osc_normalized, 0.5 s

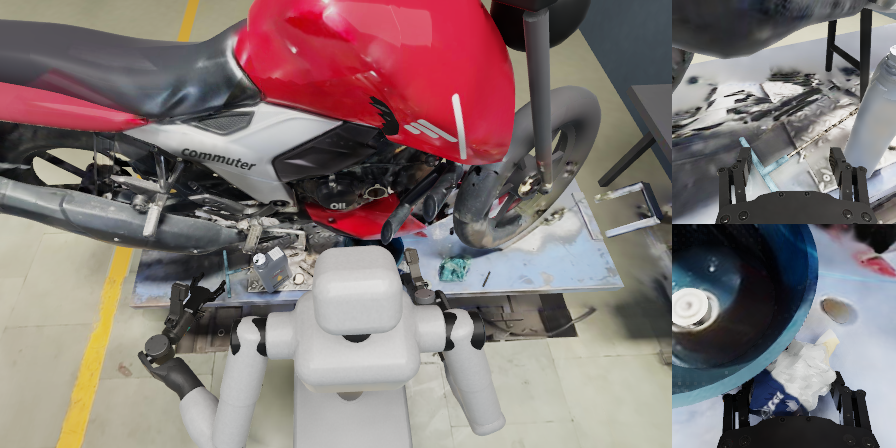R 327 -211 29, 70 8 -70, 18 -98 7, 68. L 257 443 189, 90 -34 -28, -36 -93 -3, 72. Camera -188 28 1308, 50 0 -87, -3 -100 -2

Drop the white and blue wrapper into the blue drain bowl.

[-0.066, -0.093, 0.116, 0.034, -0.124, -0.038, -0.05, 0.000, 0.000, 0.000, 0.000, 0.000, 0.000, -1.00]
